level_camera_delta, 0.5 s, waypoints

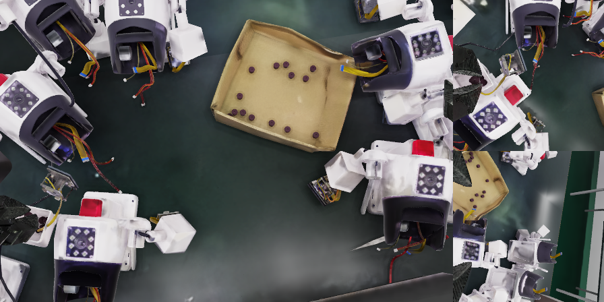R 334 640 267, -35 58 74, 90 -1 44, 95. L -305 751 64, 19 96 20, 75 -1 -67, 11. Camera 996, 0 98 22, 100 0 0

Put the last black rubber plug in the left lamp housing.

L498507499501501501496
